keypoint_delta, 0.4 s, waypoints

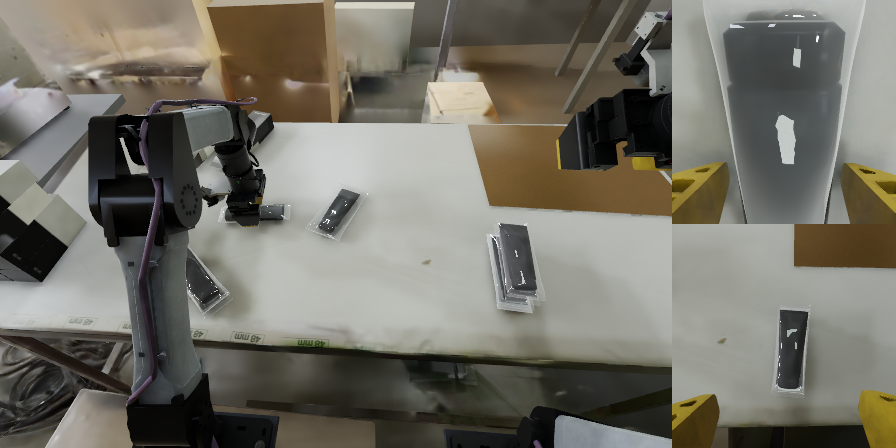R 297 242 278, 3 87 49, 100 1 -7, 72. L -219 537 483, 1 100 -1, -3 1 100, 59. Camera 551, -4 77 63, 100 5 0

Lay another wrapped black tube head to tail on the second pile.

R499499501497501499506500498 L500502501501499484499499518
